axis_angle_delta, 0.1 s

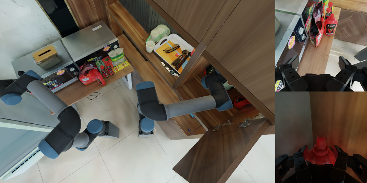R 118 -834 650, -32 -88 -35, -94 34 1, 56. L 307 562 428, 45 -43 -79, -70 -72 -1, 85. Camera -135 -132 1312, 37 -1 -93, -3 -100 0

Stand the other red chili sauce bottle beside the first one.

right position: -0.7 -2.0 -0.7; rotation: -0.20 -0.05 -0.98 0.2; gripper: 5.6
left position: 0.0 0.0 0.0; rotation: 0.78 -0.59 -0.20 0.1
